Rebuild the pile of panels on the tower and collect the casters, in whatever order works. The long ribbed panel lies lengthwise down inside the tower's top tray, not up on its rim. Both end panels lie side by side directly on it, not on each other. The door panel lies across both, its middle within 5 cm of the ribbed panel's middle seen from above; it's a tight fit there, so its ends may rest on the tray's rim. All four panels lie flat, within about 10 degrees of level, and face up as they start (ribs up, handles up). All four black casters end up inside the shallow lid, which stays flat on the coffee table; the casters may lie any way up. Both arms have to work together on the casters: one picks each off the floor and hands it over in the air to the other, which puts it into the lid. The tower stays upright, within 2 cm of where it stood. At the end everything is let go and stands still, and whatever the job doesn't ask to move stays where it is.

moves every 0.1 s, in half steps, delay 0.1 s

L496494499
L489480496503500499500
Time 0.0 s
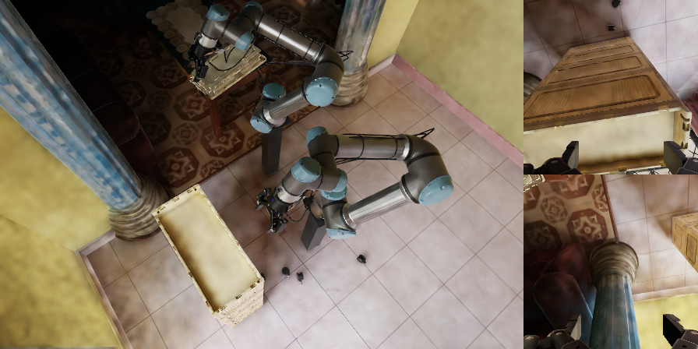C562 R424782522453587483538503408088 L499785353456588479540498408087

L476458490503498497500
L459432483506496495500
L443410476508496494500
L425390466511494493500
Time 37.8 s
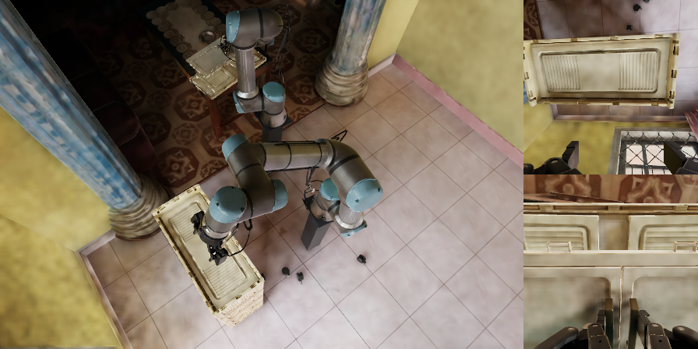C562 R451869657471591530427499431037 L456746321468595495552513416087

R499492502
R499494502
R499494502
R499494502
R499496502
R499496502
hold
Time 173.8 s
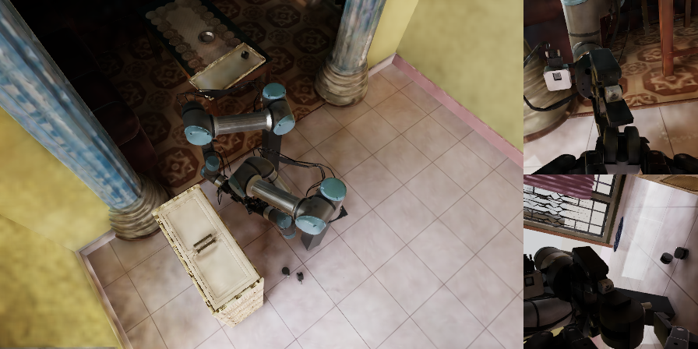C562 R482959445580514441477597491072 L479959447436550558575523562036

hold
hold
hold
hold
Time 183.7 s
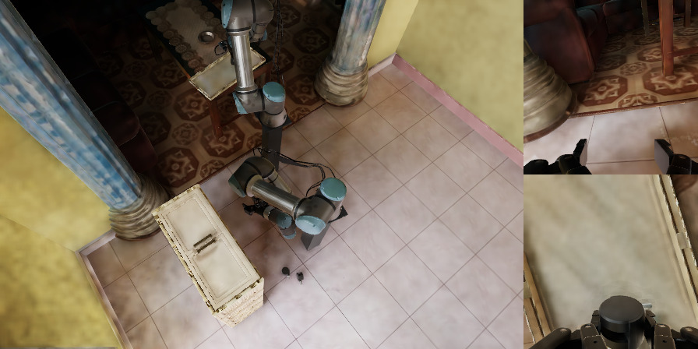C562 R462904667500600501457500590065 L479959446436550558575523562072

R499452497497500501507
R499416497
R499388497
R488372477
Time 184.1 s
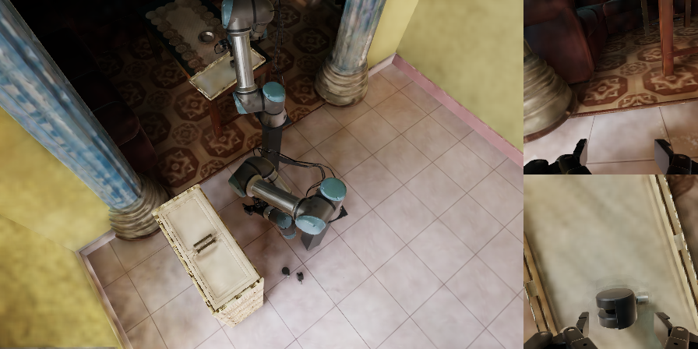C562 R462898667500600499457501590072 L479959446436550558575523562072

R480364458
R467364433
R456366413
R457384409
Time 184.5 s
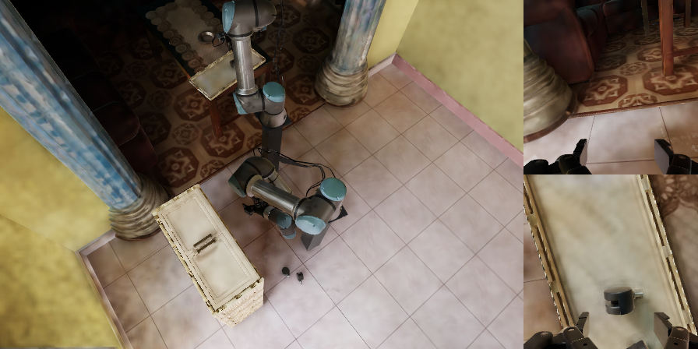C562 R459882662500600500457500590072 L479959446436550558575523562072

R460398412
R470428434
R480454456
R487474473
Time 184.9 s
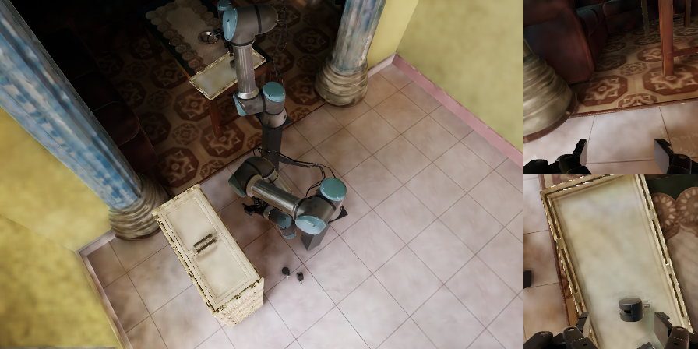C562 R455871653500600500457500590072 L479959446436550558575523562072

R494488486
R497494491
R498498493
R497498495
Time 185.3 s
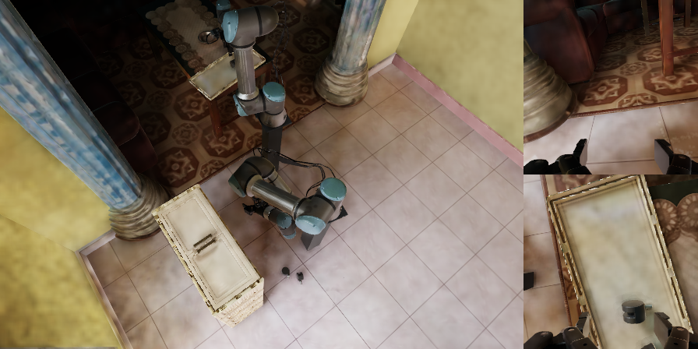C562 R454869651500600500457500590072 L479959446436550558575523562072

R497498495
R497498495
R497498495
R499498497
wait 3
L499504497498500499500
L497516491490500499500
L494536479480502498500
L492562464466504496500
L492588445452506493500
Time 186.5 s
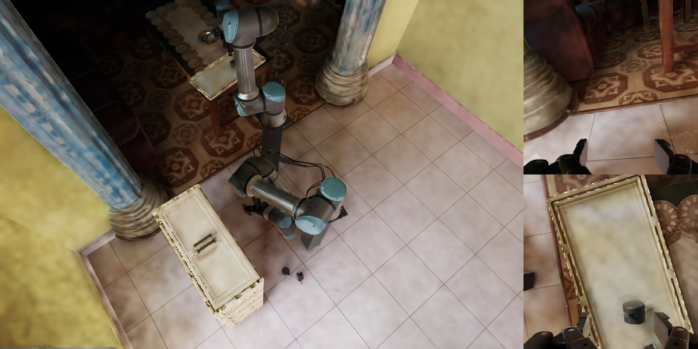C562 R454869651500600499457500590072 L479961445436553556575526561072

L496612427438510491500
L501632408426514487500
L511646390417520483500
L524656371409528478500
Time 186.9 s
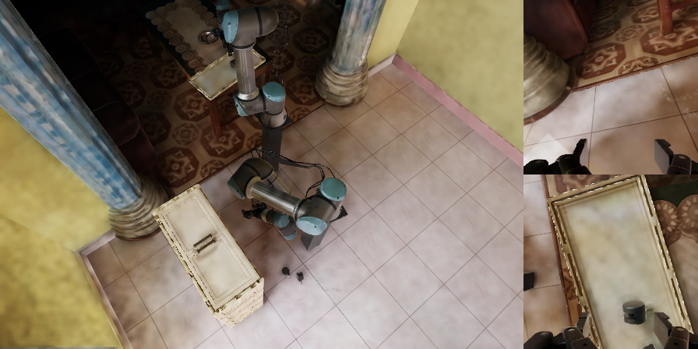C562 R454869651500600499457500590072 L479975436441569542579538549072

L541662356405534470500
L558662340403542463500
L578656330403550455500
L596644320405556447500
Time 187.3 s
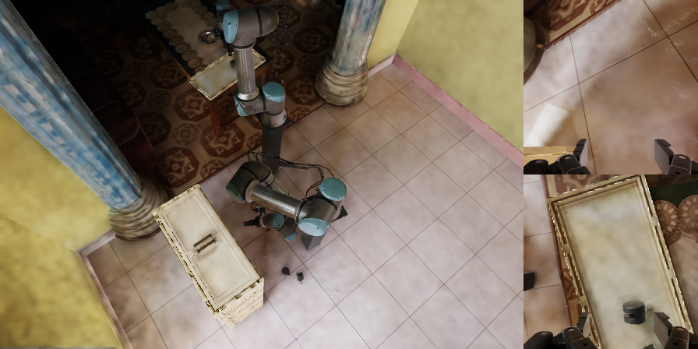C562 R454869651500600499457500590072 L484995419455588518589541521072

L614628318410560438500
L628610318417564432500
L640592322425566426500
L646572330434566423500
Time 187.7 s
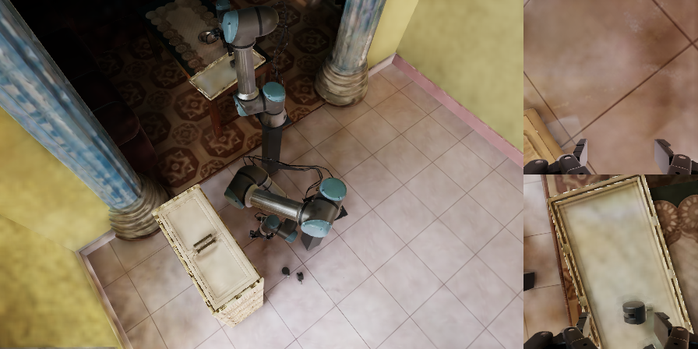C562 R454869651500600499457500590072 L497999397480598490597518485072

L647552339443564421500
L644534354453560422500
L635520368461556425500
L623508388469550432500
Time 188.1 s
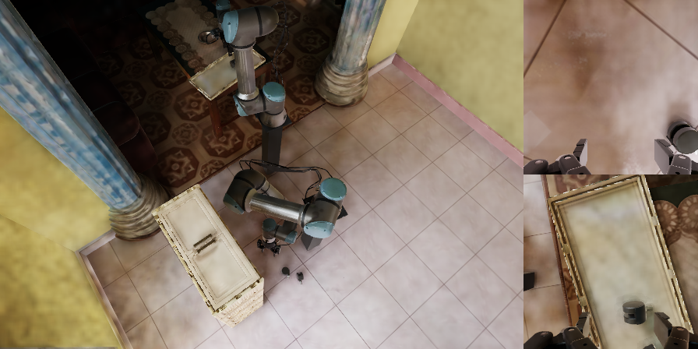C562 R454869651500600499457500590072 L515999378506595469590481460072

L607500406477542438500
L586496426482534450500
L562494448489524463500
L540494466493516477500
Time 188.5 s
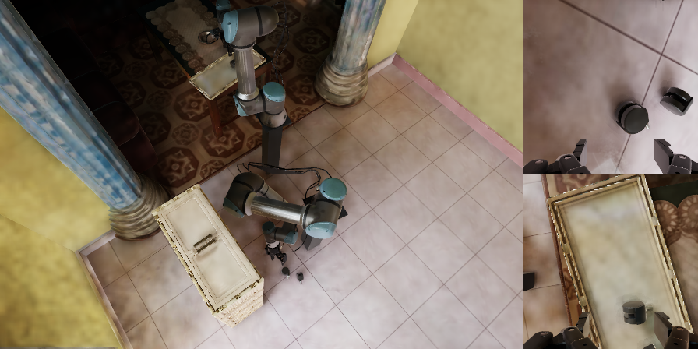C562 R454869651500600499457500590072 L528999367523587457573455449072

L522496482496508486500
L511498491498504493500
L506498495
hold
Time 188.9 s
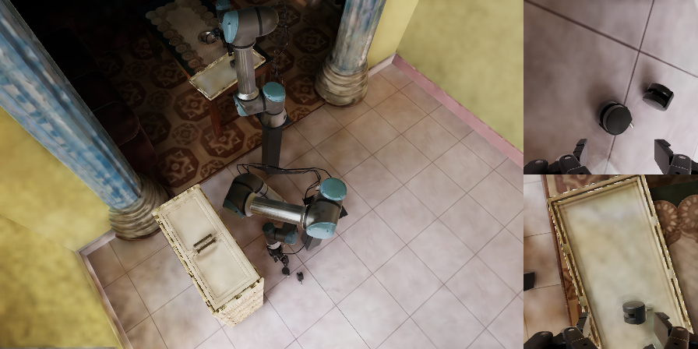C562 R454869651500600499457500590072 L530999365526586455570452447072

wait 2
L503504499497492503500
L503510497496484507500
L507518498491470514500
L509526497487458521500
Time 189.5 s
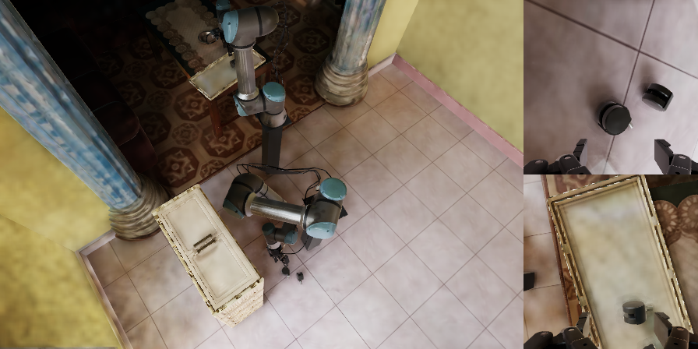C562 R454869651500600499457500590072 L529999365526586455573452451072

L514530496486450525500
L514532496483446526500
L514534496483444528500
L514534496483444528500
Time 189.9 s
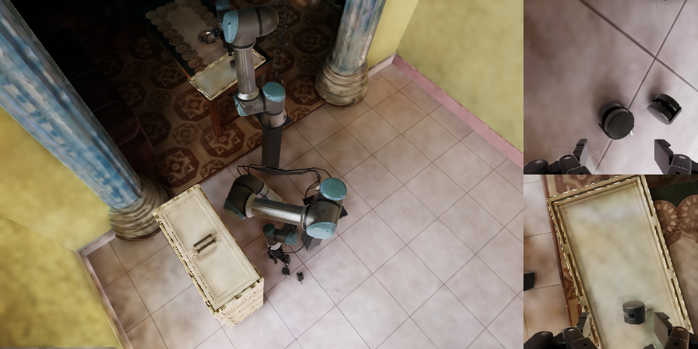C562 R454869651500600499457500590072 L531999365526585455587459472072

L516534497482444530500
L516534497482444530500
L516538495485446529500
L515540492485448527500
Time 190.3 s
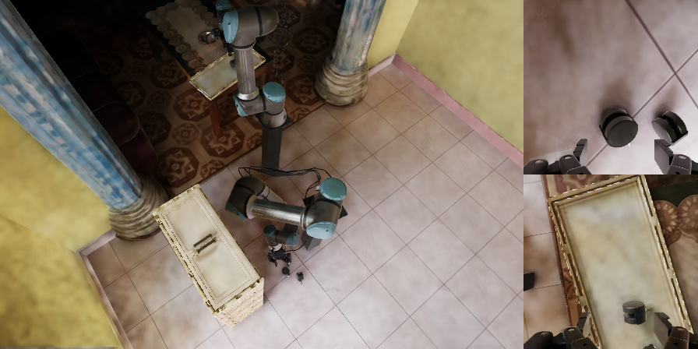C562 R454869651500600499457500590072 L532999364526585455594468493072

L516542488490460520500
L516544484491472514500
L513538485495484509500
L514538483496492505500
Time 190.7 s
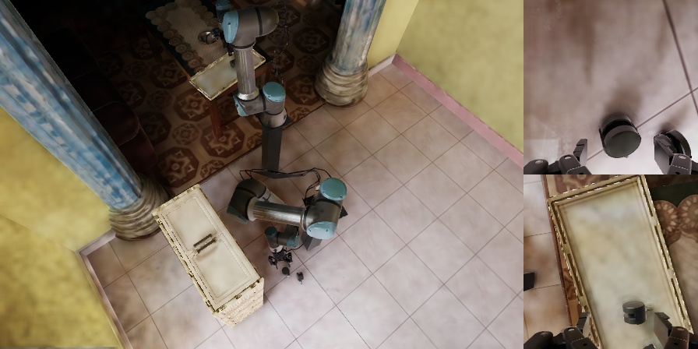C562 R454869651500600499457500590072 L534999363526586455596475509072

L514538481
L515538479
L515540478
L512532483
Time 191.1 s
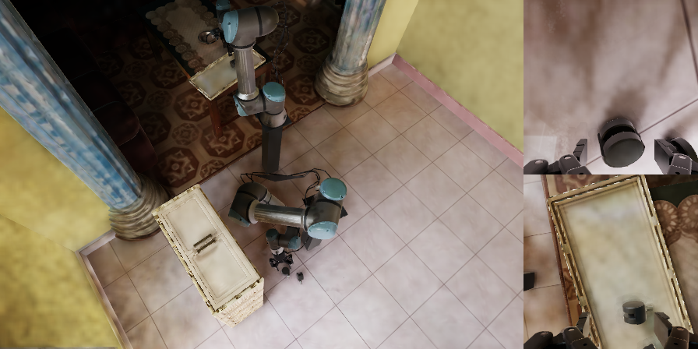C562 R454869651500600499457500590072 L535999360526586455597477511072

L508522488
L506514494500500500460
L506506495501500498460
L505504497501500498460
